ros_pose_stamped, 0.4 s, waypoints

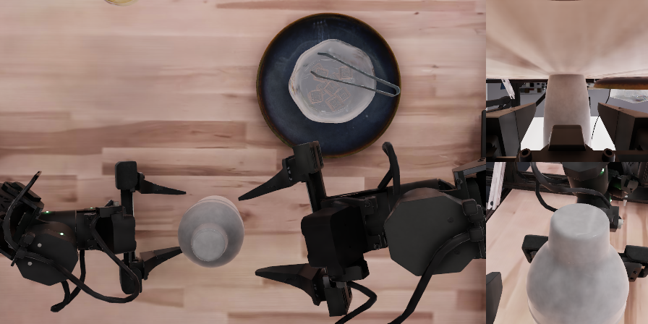R -95 -35 228, -21 90 -38, 97 22 -1, 80. L -108 74 45, 4 -95 -31, 100 4 1, 80. Camera -3 -6 722, -2 -2 -100, 0 -100 2
right_pose: {position: {x: -0.0951, y: -0.0351, z: 0.2284}, orientation: {x: -0.521, y: -0.648, z: -0.343, w: 0.437}}
right_gripper: {position: 0.0798}
left_pose: {position: {x: -0.1083, y: 0.0740, z: 0.0447}, orientation: {x: 0.562, y: 0.582, z: -0.406, w: 0.426}}
left_gripper: {position: 0.0798}

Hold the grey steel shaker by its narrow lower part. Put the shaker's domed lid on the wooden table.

right_pose: {position: {x: -0.0998, y: -0.0153, z: 0.2257}, orientation: {x: -0.520, y: -0.647, z: -0.343, w: 0.439}}
left_pose: {position: {x: -0.1075, y: 0.0549, z: 0.0395}, orientation: {x: 0.560, y: 0.580, z: -0.408, w: 0.428}}
